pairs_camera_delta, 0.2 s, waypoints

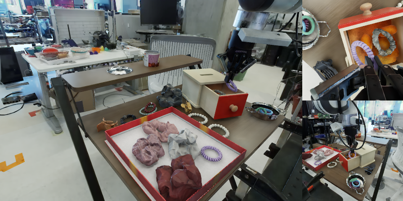R 278 -77 624, -10 85 51, -99 -5 -11, 9. Camera 336, 4 -89 -46

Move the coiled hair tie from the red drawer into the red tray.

position x=+2 y=-31 z=-22 rotation rx=+0.4 ry=+0.3 rz=-0.1 grip=-8
